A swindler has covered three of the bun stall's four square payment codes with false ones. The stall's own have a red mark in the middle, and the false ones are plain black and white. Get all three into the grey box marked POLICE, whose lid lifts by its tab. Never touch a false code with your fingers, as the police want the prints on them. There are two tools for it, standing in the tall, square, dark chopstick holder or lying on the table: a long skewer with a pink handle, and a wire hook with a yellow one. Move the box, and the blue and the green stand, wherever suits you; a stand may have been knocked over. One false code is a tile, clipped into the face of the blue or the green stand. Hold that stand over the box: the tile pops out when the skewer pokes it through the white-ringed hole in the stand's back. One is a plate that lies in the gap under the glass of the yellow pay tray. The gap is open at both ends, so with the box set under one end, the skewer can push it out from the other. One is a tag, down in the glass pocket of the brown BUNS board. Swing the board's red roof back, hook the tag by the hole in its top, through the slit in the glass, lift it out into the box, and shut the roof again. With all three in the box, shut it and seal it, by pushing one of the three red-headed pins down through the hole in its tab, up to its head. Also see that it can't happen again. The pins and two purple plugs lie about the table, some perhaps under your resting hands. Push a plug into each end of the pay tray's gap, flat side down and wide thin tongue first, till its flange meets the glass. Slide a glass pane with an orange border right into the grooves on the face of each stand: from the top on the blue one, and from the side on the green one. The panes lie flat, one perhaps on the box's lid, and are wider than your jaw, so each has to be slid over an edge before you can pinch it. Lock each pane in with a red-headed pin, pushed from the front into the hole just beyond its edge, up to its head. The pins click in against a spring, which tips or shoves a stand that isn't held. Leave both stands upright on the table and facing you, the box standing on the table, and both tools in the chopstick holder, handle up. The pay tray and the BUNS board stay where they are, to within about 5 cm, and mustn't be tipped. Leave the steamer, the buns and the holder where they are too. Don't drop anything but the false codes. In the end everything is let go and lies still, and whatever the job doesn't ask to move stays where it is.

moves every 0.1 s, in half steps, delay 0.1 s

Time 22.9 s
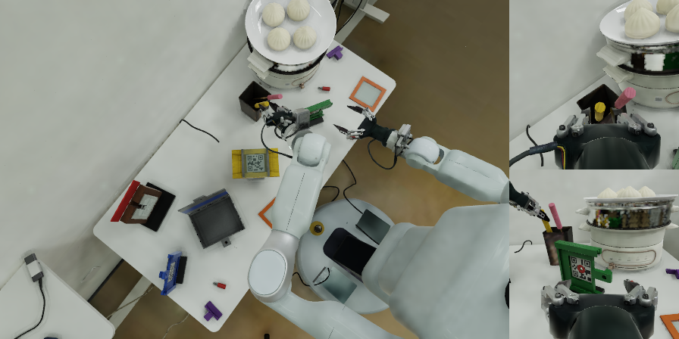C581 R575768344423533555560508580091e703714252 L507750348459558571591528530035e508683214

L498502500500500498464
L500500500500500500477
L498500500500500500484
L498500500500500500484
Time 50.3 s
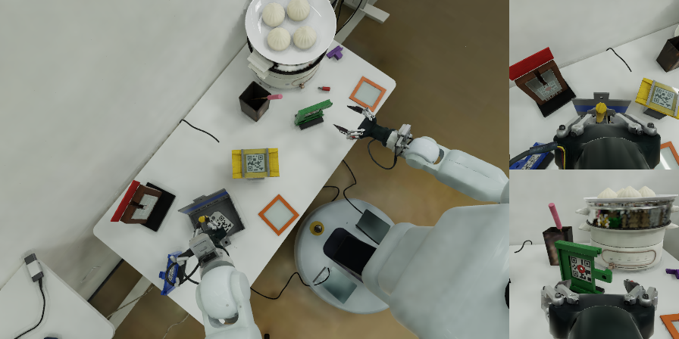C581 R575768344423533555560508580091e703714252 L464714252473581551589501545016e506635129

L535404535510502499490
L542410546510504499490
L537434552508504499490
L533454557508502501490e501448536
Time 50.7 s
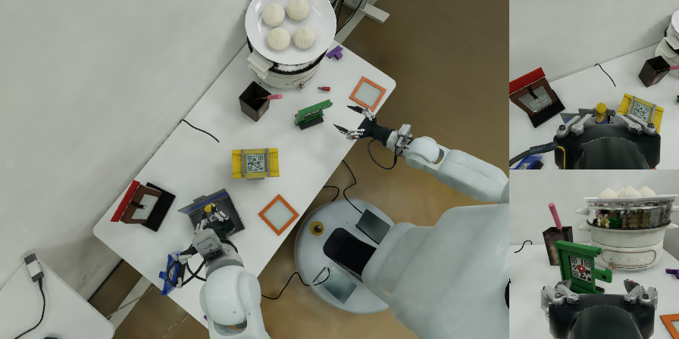C581 R575768344423533555560508580091e703714252 L472697260475578557590496544016e507625131

L521476536e503450528
L517488534502502500490
L523490550504502498490
L526492565506502499490
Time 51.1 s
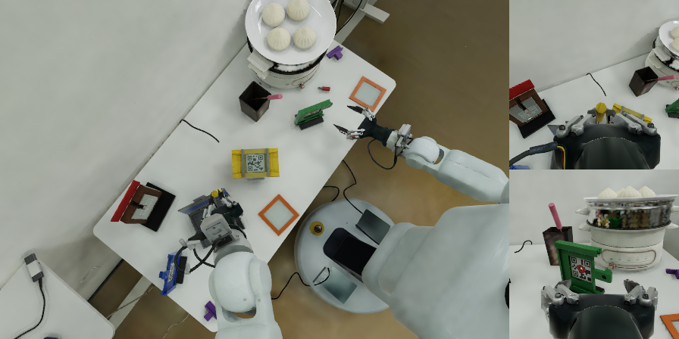C581 R575768344423533555560508580091e703714252 L476693268476576560590494544016e507617137

L526494565506502499490e493466556
L524500565506502497490e494468558
L522504564506502499490
L520508562506500499490
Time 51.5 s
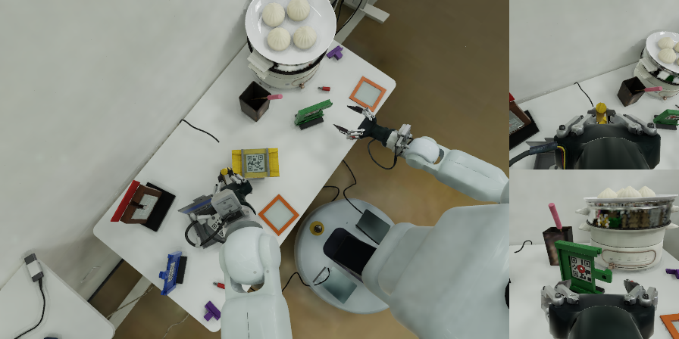C581 R575768344423533555560508580091e703714252 L481692282478573564590491542016e505612148

L524510565506502497490
L524510567506502497490
L522512566506502499490
L522516566506502499490
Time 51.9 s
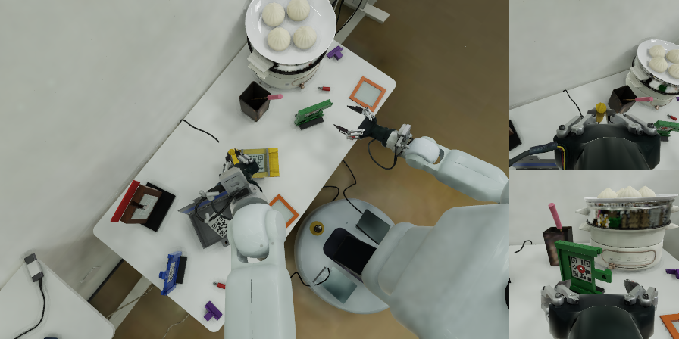C581 R575768344423533555560508580091e703714252 L486694295480571568590487541016e503611160

L522518564506500497490
L522522562506500497490
L520524562506502499490e481534550
L518528562506502497490e481542548
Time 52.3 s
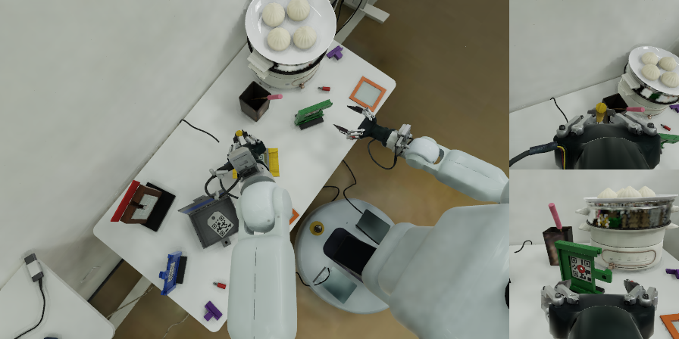C581 R575768344423533555560508580091e703714252 L490697308481568571591484539016e500613172

L520530564508502497490
L520532562508502497490
L519536558506502497490
L513534553506500499490
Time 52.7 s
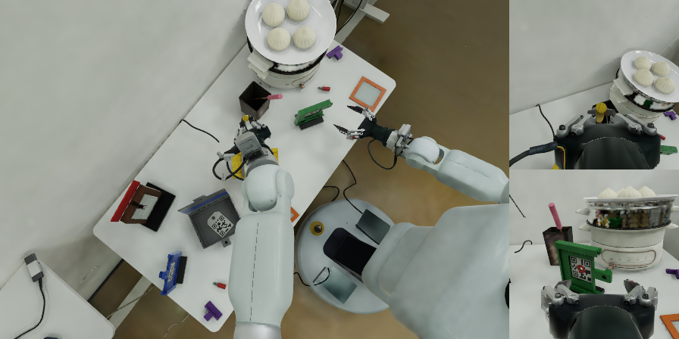C581 R575768344423533555560508580091e703714252 L494703321483564575591480537016e498620182

L512528545504500498490
L513524535504500498490e493536527
L506510523e493528511
L506512517
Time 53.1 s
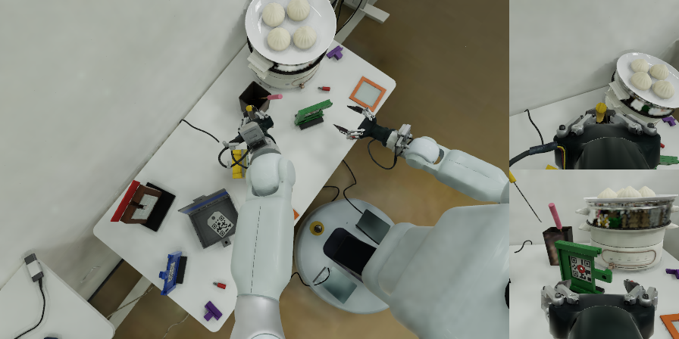C581 R575768344423533555560508580091e703714252 L496709329484562577591478536016e497626190

L506508521502502498490
L506510521
L502510516
L505506515502500500490
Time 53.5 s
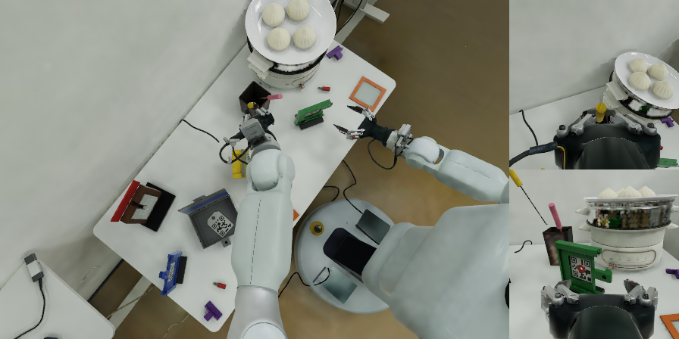C581 R575768344423533555560508580091e703714252 L497711332485561578591477536016e497629193

L505506515
L505508513502500498490
L505506515
L503504508
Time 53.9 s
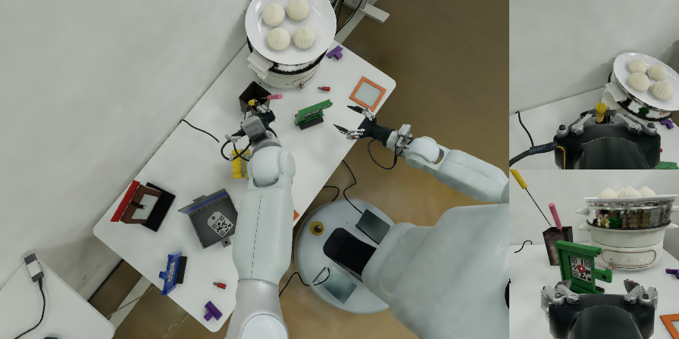C581 R575768344423533555560508580091e703714252 L497713335485561578590476535016e497630195

L504500504
hold
hold
L503512506504498500490
L505526509504494500490
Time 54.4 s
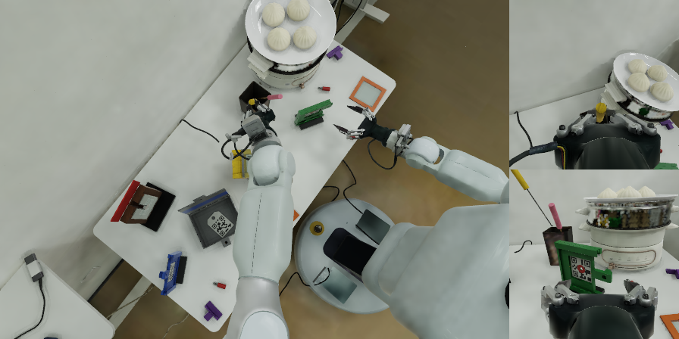C581 R575768344423533555560508580091e703714252 L497713336485560579590476536016e497631196

L507554509
L505568513
L495574514e496560522
L493572513e496566518
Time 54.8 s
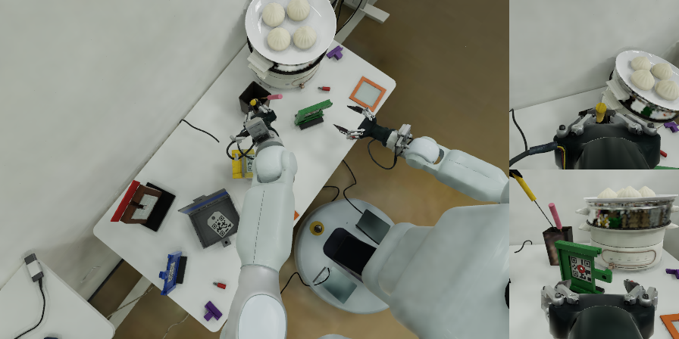C581 R575768344423533555560508580091e703714252 L498722338483559579590476537016e497637200

L497572514
L498570516
L496564516
L494558516e505556515
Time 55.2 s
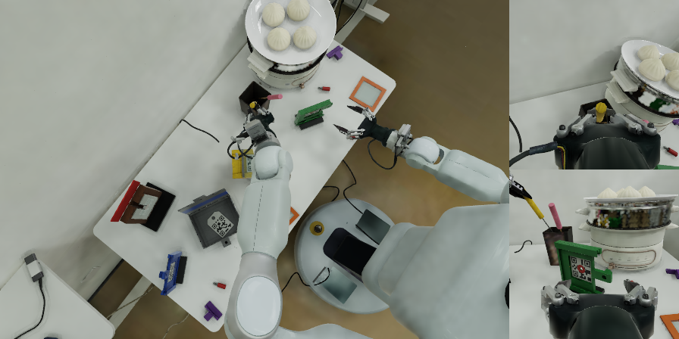C581 R575768344423533555560508580091e703714252 L498738342483559579590476537016e497650205

L496544516e505554511
L500538516
L500534518
L500534520
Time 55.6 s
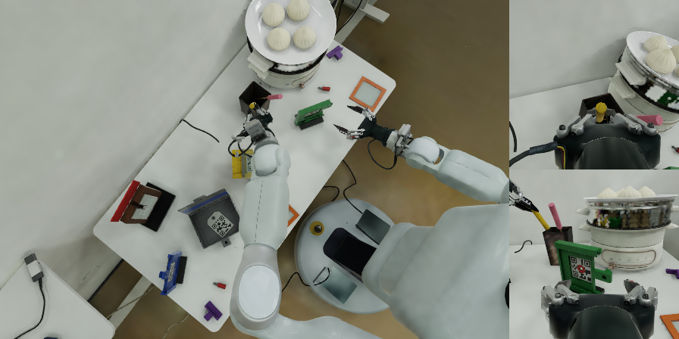C581 R575768344423533555560508580091e703714252 L498746346483559579590476537016e499657208

L497520510500500502522
L498508502500500502522e500516498
L498502500500500500518e499512494
L500504498500500498505
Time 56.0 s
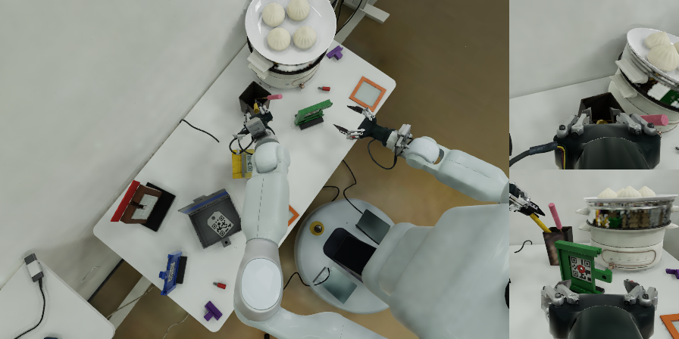C581 R575768344423533555560508580091e703714252 L497748347483559579590476537036e500660210

hold
hold
hold
L501492486
L504482474
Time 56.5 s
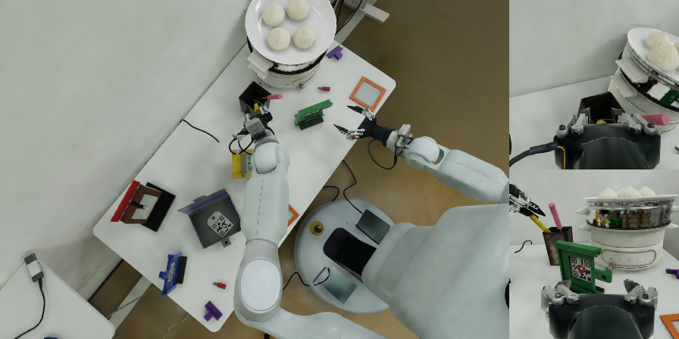C581 R575768344423533555560508580091e703714252 L497748347483559579590476537037e499660209

L509468465
L516462459
L518460456e481488448
L518460456e483490446
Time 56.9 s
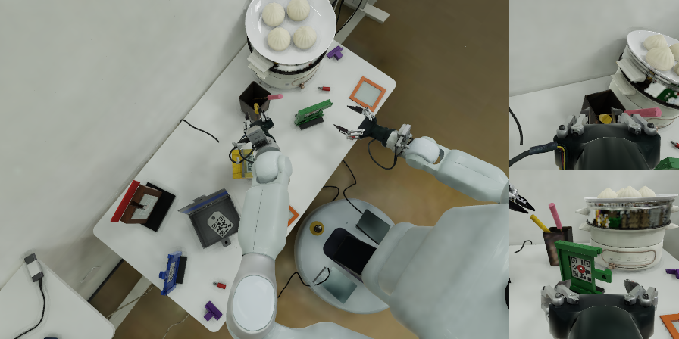C581 R575768344423533555560508580091e703714252 L498742339482559579590477537037e496657202

L516476475
L513490495
L506498501
L504498500
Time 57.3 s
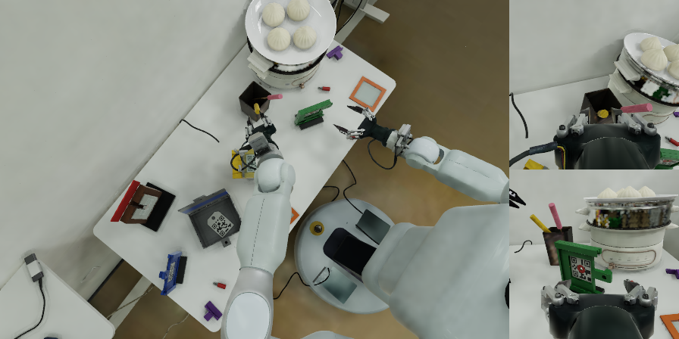C581 R575768344423533555560508580091e703714252 L499739334483559579590476537037e494656196

hold
hold
hold
hold
R481484490495502493460 L498506484498500502506
